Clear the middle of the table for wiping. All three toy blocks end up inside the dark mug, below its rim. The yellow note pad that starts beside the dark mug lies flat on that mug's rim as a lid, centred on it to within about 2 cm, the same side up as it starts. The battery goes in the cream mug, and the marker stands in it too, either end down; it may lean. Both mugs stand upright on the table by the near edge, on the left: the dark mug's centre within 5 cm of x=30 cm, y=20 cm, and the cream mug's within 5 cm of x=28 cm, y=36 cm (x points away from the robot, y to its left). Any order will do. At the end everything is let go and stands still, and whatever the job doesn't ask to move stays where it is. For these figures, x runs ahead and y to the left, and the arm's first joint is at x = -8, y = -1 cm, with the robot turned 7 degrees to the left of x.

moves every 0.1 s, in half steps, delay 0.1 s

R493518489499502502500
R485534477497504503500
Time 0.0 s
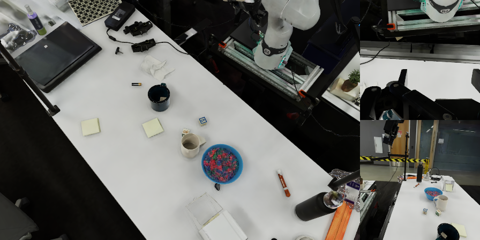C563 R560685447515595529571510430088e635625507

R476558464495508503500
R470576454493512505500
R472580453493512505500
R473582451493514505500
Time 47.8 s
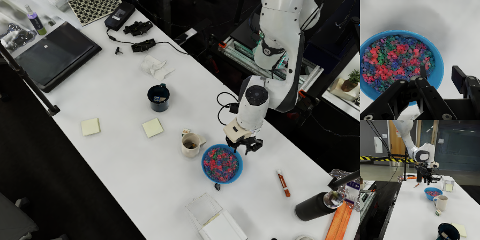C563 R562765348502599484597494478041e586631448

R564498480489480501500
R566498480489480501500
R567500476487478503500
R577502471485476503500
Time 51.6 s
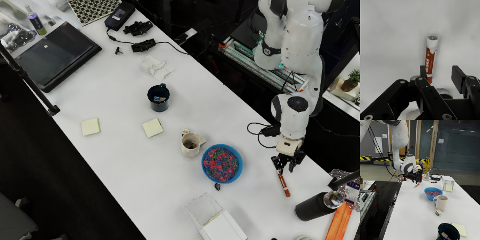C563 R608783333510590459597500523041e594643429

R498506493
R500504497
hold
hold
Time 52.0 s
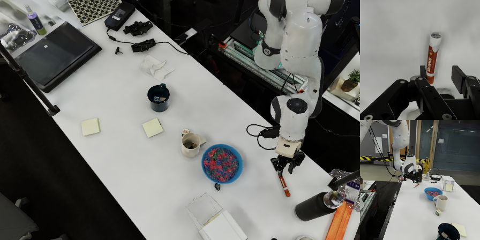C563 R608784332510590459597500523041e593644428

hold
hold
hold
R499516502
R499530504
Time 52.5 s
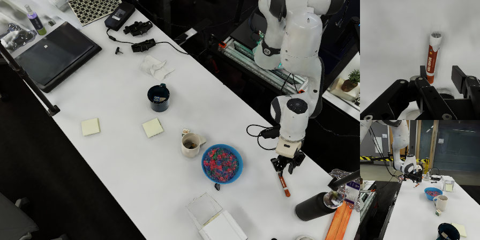C563 R608784332510590459597500523041e594644428

R500528503
R502530501
R503528497
R501520496
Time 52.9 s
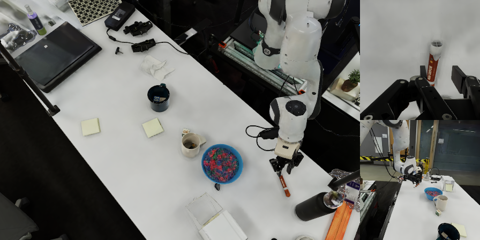C563 R608789333510591460597500524041e594646426

R501520496
R501518496
R501518496
R501518496
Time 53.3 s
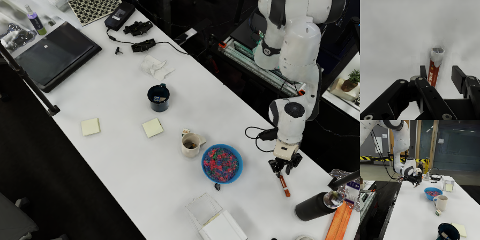C563 R608792333510591460597500524041e594648424

R501518496
R501518496
R501514496
R501508496
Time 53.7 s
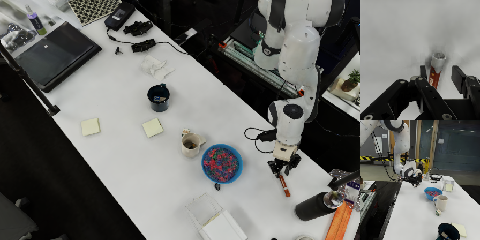C563 R608794333510591460597500524041e594650422

R501502496
R500500497
R500498497
hold
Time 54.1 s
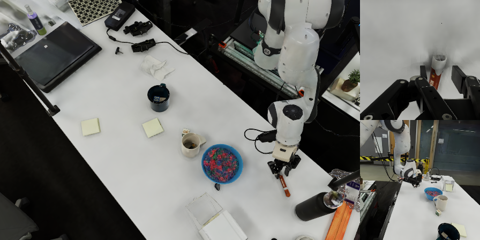C563 R608795333510591460597500524041e594651422

hold
hold
R500500500500502500460
R500500500500500500460
R500500500500500500464
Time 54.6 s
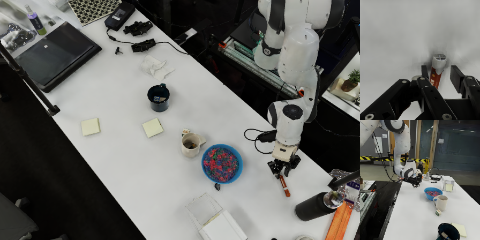C563 R608795332510591459597500524027e594651421

R500500500500502500474
R500500500500502500484
R500500500500502500484
R500500500500502500484
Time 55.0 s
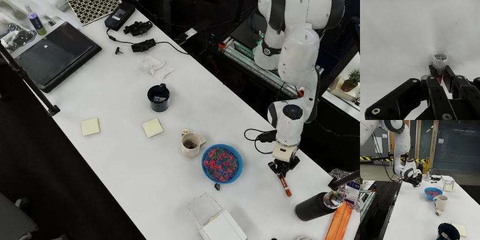C563 R608795332510591459597500524016e594651421

hold
hold
hold
hold
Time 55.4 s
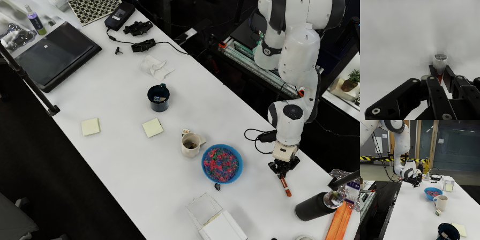C563 R608795332510591459597500524016e594651421

R499478502
R499456502503500500490
R480426512513500503490
R459398523525500505490
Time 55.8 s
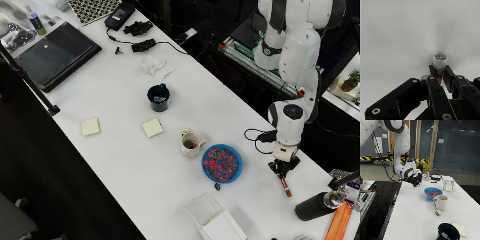C563 R608793332510591459597500524016e594648424

R423384539536502507490
R397378552539502509490
R390396557539502509490
R400416557535500508490
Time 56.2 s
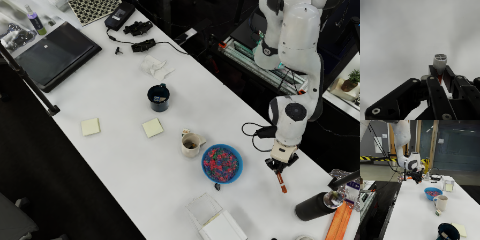C563 R595778335506597476598500522016e591640434

R415434554532500506490
R450456541523498504490
R449458539523500504490
R444456539524500502490
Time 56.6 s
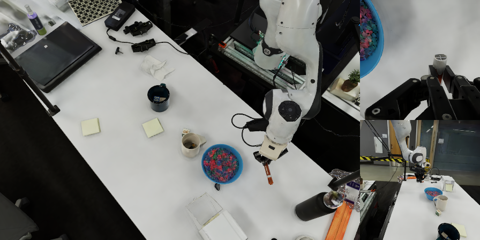C563 R584771341502599488598500521016e590635440

R428448542527500505490
R439454532520500504490
R433452533522500505490
R430452540525500505490
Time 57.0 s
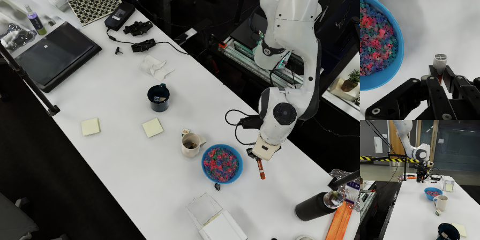C563 R576766345501600499598499521016e590634442

R419448544529500506490
R432456534522500505490
R428456533520500507490
R421456538525500508490
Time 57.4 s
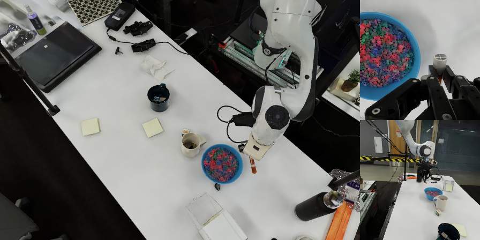C563 R567761349500600509598498520016e589634443

R412452543529500509490
R428460533522500508490
R423462529522500508490
R421464533525500508490
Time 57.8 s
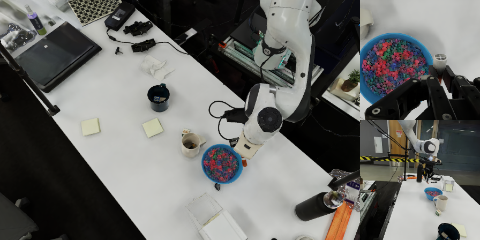C563 R557755354498598520598499519016e588634443

R409462536528500508490
R426470526522500505490
R420470527523500506490
R416468531526500506490
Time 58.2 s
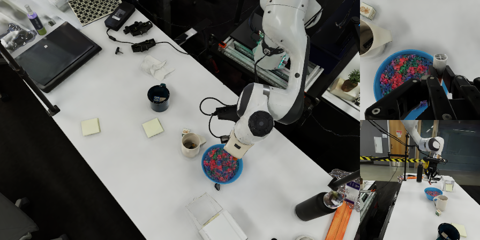C563 R548751358496595530598498519016e585636441

R405462535529500509490
R424470525523500506490
R421468525523502506490
R417466530525502508490
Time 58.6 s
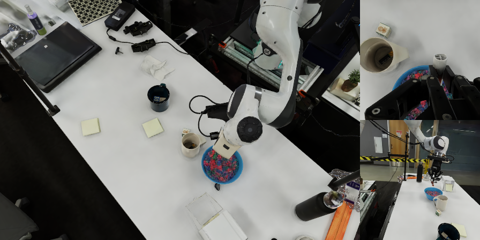C563 R538747362494591540598498519016e583639438

R405460535529502509490
R423468527523502506490
R421470525523502506490
R417470527526500509490
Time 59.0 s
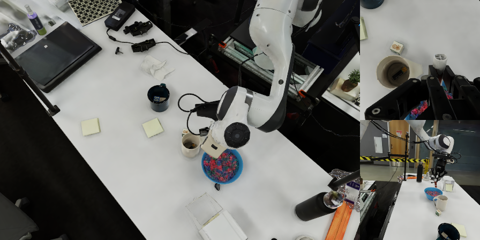C563 R528743366493587549598498518016e579644435

R408466532529500509490
R424472525524502509490
R426484519522502508490
R431494517522502508490
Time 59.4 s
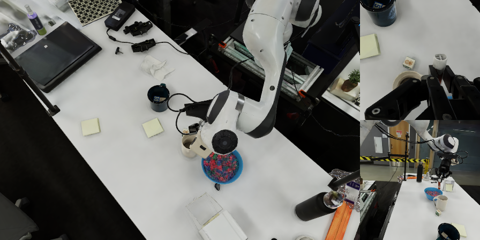C563 R518740370490581558598499518016e577649431

R432498519522502508490
R439500517520502507490
R449498514518502507490
R463500510513502506490
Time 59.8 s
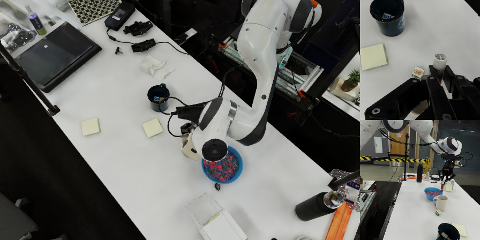C563 R511742372489576564598499518016e574656427

R474502507509502505490
R481502505506502505490
R482502506506502505490
R482502509506502505490
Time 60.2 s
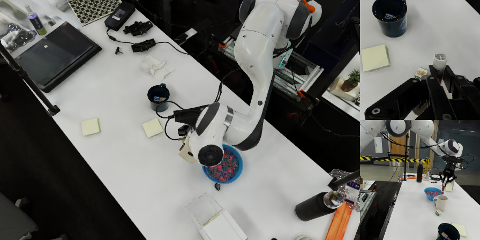C563 R510744371489575565598498518016e573659425

R482504509506502505490
R482500509505502507490
R482496509505502507490
R481492510505502507490
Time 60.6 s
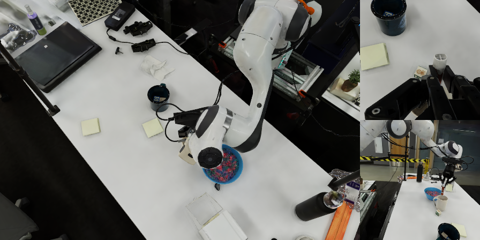C563 R510746371489574566598498519016e573661424

R479488509505502507490
R479488509505502507490
R481488510505502507490
R481488510505502507490
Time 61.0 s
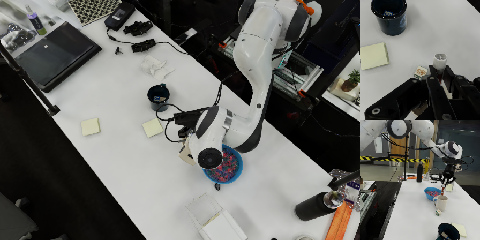C563 R510746371489574566598498518016e573661424

R483488511505502507490
R481486510505502507490
R483486511505502507490
R483486511505502507490
R481488513505502507490
R481488513505502507490
R481488513505502507490
R482506509505502507490
R484524507505502507490
R487544503503502505490
R490558497503504505490
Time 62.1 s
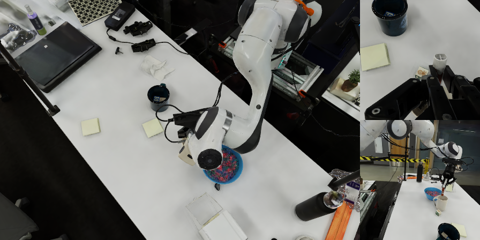C563 R510749371489574567598497519016e572663423

R488564493500504506490
R488564490499504507490
R488560490499504507490
R486550491499504507490
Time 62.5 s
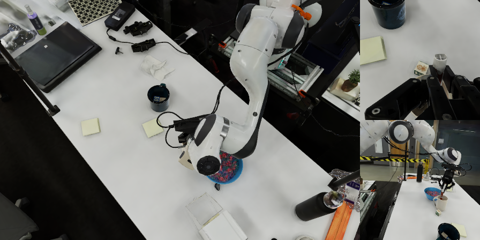C563 R510758371489573567598497519016e571667422

R486538491499504507490
R486530491499502507490
R485522493499502507490
R487518494499504507490
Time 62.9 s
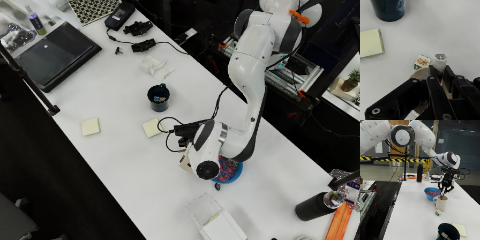C563 R510765369489573567598497519016e571671420

R487512497499504507490
R487512497499504507490
R487514497499504507490
R487516497499504507490
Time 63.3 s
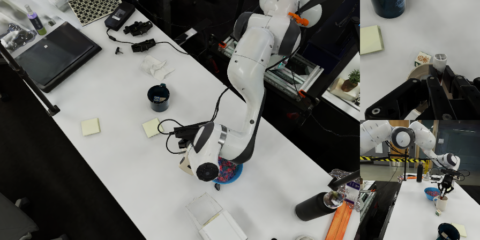C563 R510767369489573567598497519016e570673419

R487514497499504507490
R487510497499504507490
R487504497499504507490
R487500500499502507490
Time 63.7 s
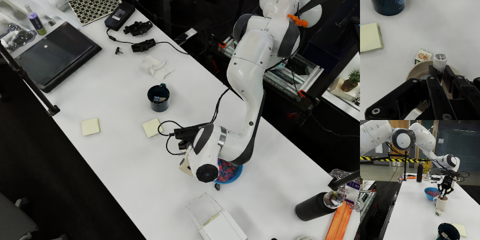C563 R510769369489573567598497519016e570674419

R487498500499502507490
R487498500499502507490
R487498503501504508490
R487498503501504508490
R487498503499504507490
R487498503500502506490
R487498503500502506490
R487498503500502506490
R487498503500502506490
R487498503500502506490
R490498502500504506490
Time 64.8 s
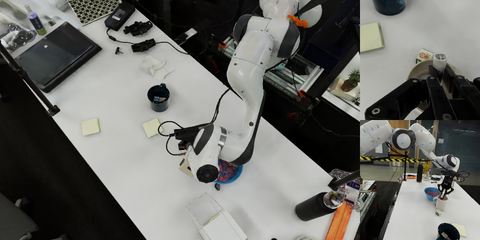C563 R510769368489573567598498519016e570675419

R494500500
hold
hold
hold
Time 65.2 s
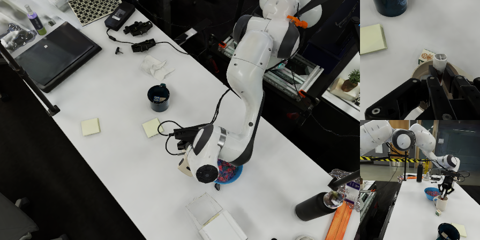C563 R509770368488573567598500518016e570675418

hold
hold
hold
hold
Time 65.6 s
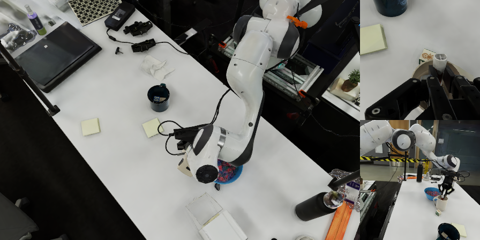C563 R509770368488573567598500517016e570675418

R500498503500500500514
R500498503500500500509
R500498503500500500509
hold
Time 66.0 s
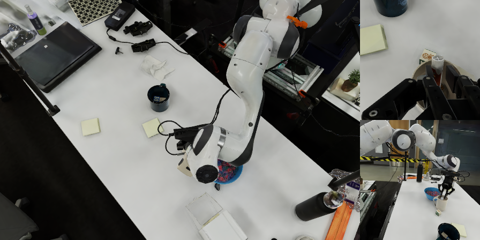C563 R508770368488573567598501517025e570675418

hold
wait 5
R505480497
R509460489
R513438485
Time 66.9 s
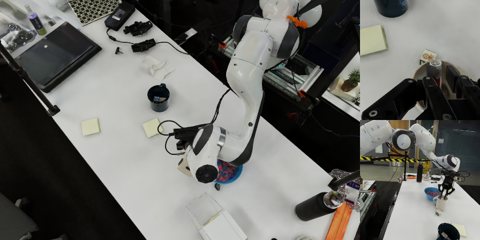C563 R508769368488573567599501517025e570675419

R515422476
R512430476488492495500
R511448478478486489500
R503466484467482483500
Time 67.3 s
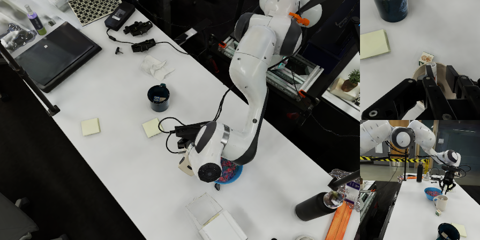C563 R509759364486575564598502518025e571670420

R498480490460478479500
R493492499456478478500
R492500504456478478500
R495508506456476478500
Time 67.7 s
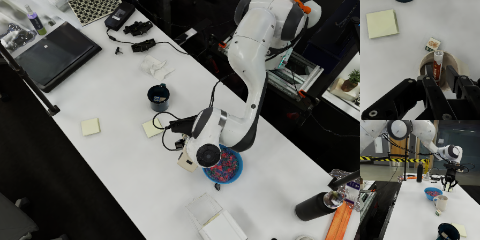C563 R505757360487588546596500528025e569659428

R496512505456476478500
R499514504456476478500
R500514503459478481500
R502508504466480485500
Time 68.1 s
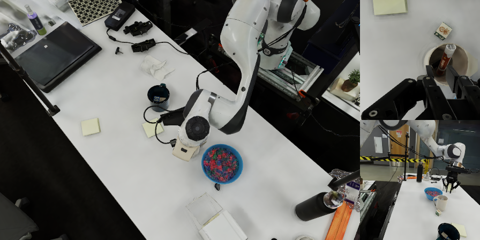C563 R502759359492596525593498538025e566651437

R503506503469482487500
R504506498471482488500
R504504498472484490500
R501504498474486491500
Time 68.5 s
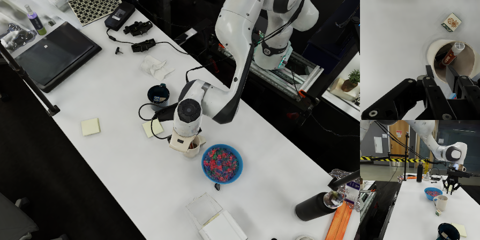C563 R501761359496599511590499544025e564648443

R500502500475488489500
R502500501481490492500
R504496501488492495500
R506494500491494498500
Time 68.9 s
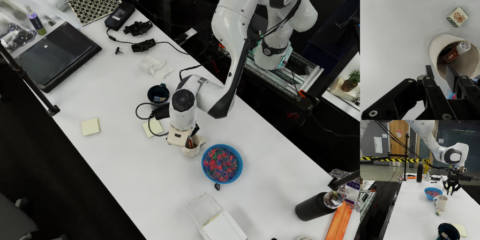C563 R500762359499600503588499548025e563646446

R508492496493496499500
R507492498493496499500
R504494501494496498500
R503494503494496498500
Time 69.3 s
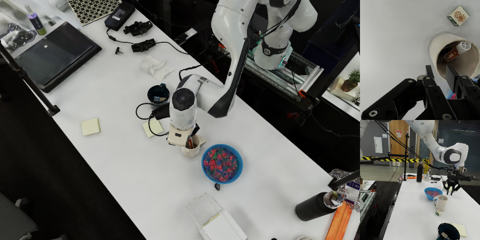C563 R501762359499600502587500548025e563646447

R502494501494498498500
R502494501496498499500
R502494501496498499500
R502494501496498499500
R502494501496498499500
R502494501496498499500
R502494501
R500496503
R500498503
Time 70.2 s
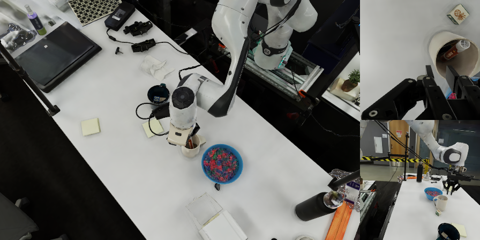C563 R501761359500600501587500549025e563646447

hold
hold
hold
hold
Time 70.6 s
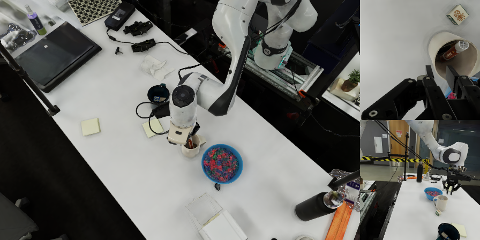C563 R501761359500600500587500549025e564645447

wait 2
R498522499
R499542502
R500542500
R500548497
R498550493
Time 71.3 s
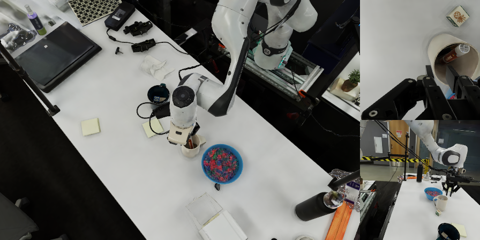C563 R501765360500600500587500549025e563646447

R496540492
R496540492
R494538492
R494536492
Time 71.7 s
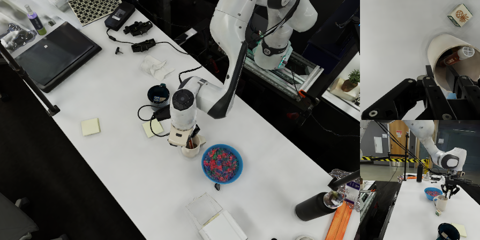C563 R502770360501600500587499549025e562648446

R494530492
R494528492
R492528494
R492530494
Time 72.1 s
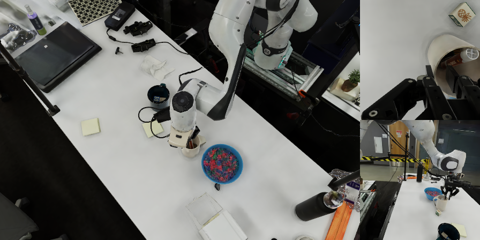C563 R502773360501600499587499549025e561649445

R492532494
R492530494
R492524494
R492518494
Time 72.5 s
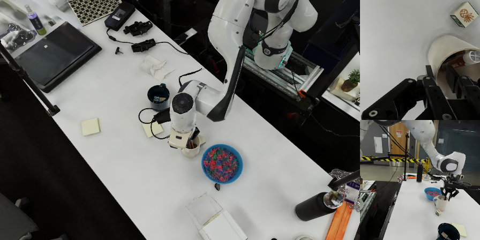C563 R502775360501600499587499549025e560650445

R492514494
R492512494
R494510492
R494508492
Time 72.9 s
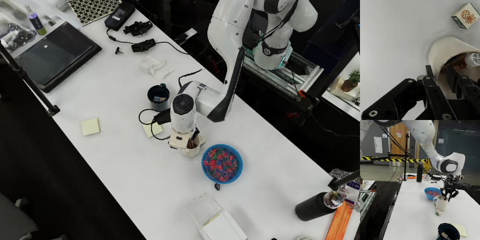C563 R502777360500600500586500550025e560650445

R494504492
R492500494
R492500494
R494500495
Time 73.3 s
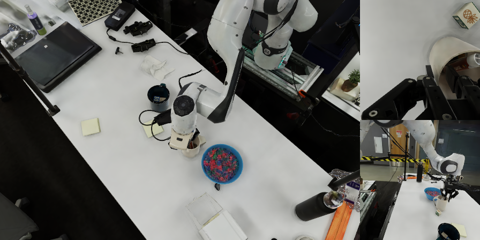C563 R501777360500600500587500550025e560651444

R498500496
R500502497
hold
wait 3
R500500500500500500475
